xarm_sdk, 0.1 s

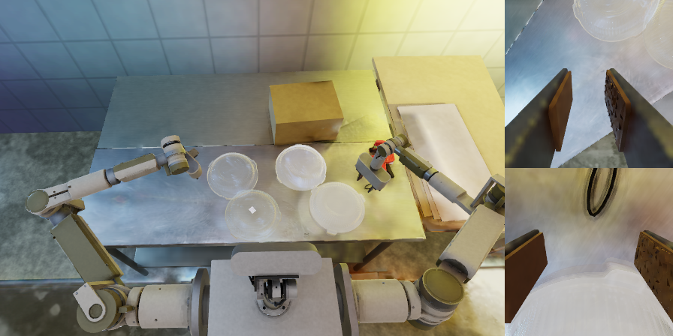R 540 -465 67, 5 -8 -100, -85 -53 0, 64. L 494 275 329, 29 4 -96, -67 -71 -23, 25. Camera -94 34 1317, 51 0 -86, -2 -100 -2
right.set_servo_cartesian([539.5, -464.8, 67.2, -179.7, -5.4, -58.3])
right.set_gripper_position(643)
left.set_servo_cartesian([493.6, 274.9, 329.3, -166.3, -10.0, -45.7])
left.set_gripper_position(249)

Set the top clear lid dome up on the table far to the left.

right.set_servo_cartesian([539.5, -464.7, 67.2, -179.7, -5.4, -58.2])
right.set_gripper_position(648)
left.set_servo_cartesian([506.1, 226.7, 272.3, -162.5, -9.4, -62.3])
left.set_gripper_position(241)
